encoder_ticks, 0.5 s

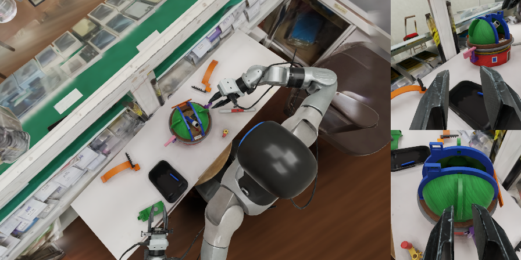R joints -28 -78 28 -28 61 20 35, 249 -74 159, 25 83 -50, 96 -29 1, 15. L joints 46 61 2 17 -92 -65 -89, 116 282 141, 73 -68 4, -67 -72 -19, 27. Camera 82 155 919, 18 -16 -97, -67 -74 0
1732,1160,2363,1732,2738,2276,2451,15,2566,2743,2076,2236,1003,1313,1039,27

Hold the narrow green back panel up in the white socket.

1732,1160,2363,1732,2738,2276,2451,15,2595,2596,1960,2399,1213,1186,1372,27
